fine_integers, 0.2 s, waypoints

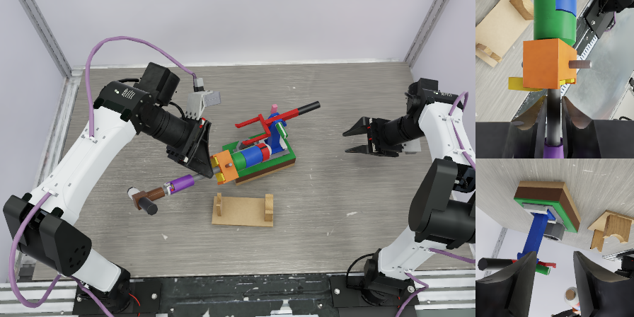R 327 -272 160, 24 47 -85, -96 1 -27, 39. L 209 75 259, -7 -72 -69, -60 -52 61, 14. Camera -182 16 959, 51 -1 -86, -3 -100 -1
32680,-27220,15985,-18906,17796,2032,3875,20904,7492,25858,22065,-7745,2391,1395

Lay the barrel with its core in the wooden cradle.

32680,-27218,15968,-18908,17795,2035,3922,21744,6645,22212,21494,-10652,3651,0
